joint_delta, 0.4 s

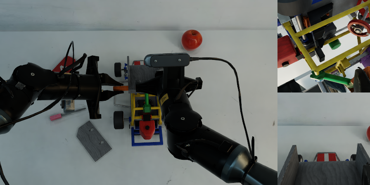R joints 45 102 -78 -77 40 92, 441 -42 243, 91 4 -40, 5 -100 0, 5. L joints -11 100 -78 -54 48 -65, 412 75 202, 36 -70 -62, 88 4 47, 11. Camera 97 23 684, 53 0 -85, -1 -100 0

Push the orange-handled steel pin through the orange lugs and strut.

R500500500500500499495 L483506488510491487489
